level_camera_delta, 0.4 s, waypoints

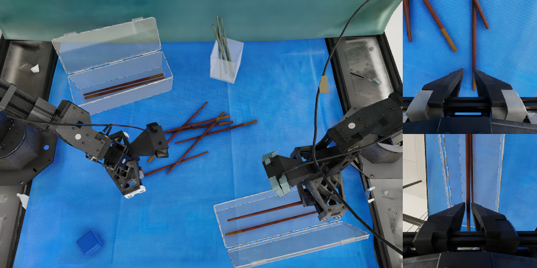R 231 681 154, -5 96 -27, -20 25 95, 6. L -158 774 248, 18 98 8, 36 1 -93, 16. Camera 798, 1 91 42, 100 -1 0

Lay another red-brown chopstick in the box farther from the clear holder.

R506558492501499495494 L547473587499508499502
